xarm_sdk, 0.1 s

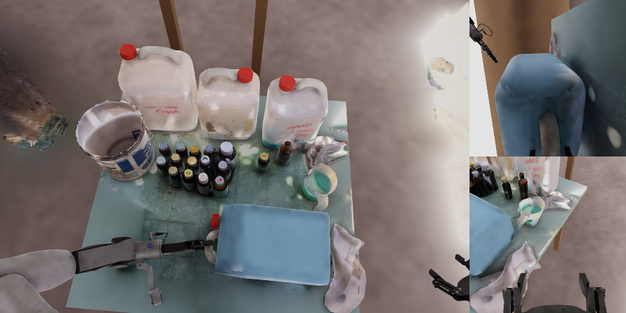R 262 -532 292, 71 40 -58, 50 -86 2, 70. L 298 63 93, 20 -97 -12, 2 12 -99, 39. Camera 146 -30 1109, 41 3 -91, 8 -100 0
right.set_servo_cartesian([261.5, -531.6, 291.5, 177.9, -54.7, 32.0])
right.set_gripper_position(850)
left.set_servo_cartesian([297.8, 63.5, 93.3, -96.7, 2.3, -168.9])
left.set_gripper_position(472)

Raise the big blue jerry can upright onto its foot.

left.set_servo_cartesian([299.1, 56.6, 92.2, -96.8, 2.2, -169.0])
left.set_gripper_position(455)
